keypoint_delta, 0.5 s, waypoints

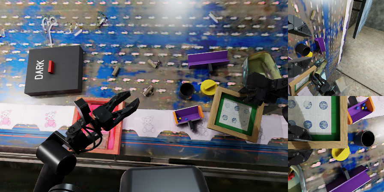R 357 911 266, -34 92 17, 30 -7 95, 20. L -106 770 227, 73 25 64, 68 -39 -63, 52. Camera 1015, -8 95 29, 100 8 0

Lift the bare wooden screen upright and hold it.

R435458520463468558453467519 L535495494492490514497492504
